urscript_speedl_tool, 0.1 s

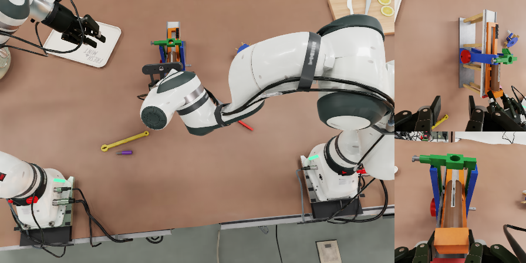R -98 917 525, 5 69 73, 99 -10 3, 45. L -338 802 601, 57 82 0, 82 -57 1, 44. Camera 1088, -1 94 33, 100 1 0

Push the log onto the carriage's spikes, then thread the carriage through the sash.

speedl(in_tool([0.004, -0.001, -0.002, -0.02, 0.02, -0.01]), a=5) # right
rq_move(243) # right
speedl(in_tool([0.000, 0.000, 0.000, 0.00, 0.00, 0.00]), a=5) # left
rq_move(130) # left
